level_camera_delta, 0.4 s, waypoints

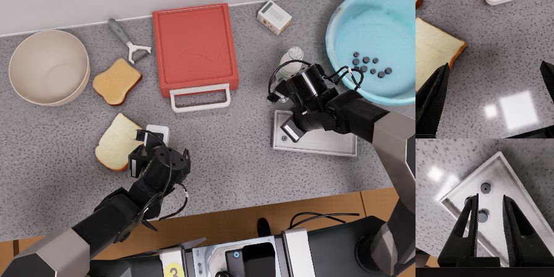R 197 902 245, -19 96 18, 69 1 72, 23. L -96 843 159, 7 77 64, 99 0 -11, 94. Camera 987, 0 98 22, 100 0 0

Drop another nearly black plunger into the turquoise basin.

R497547497499500499499 L500500500500500500501
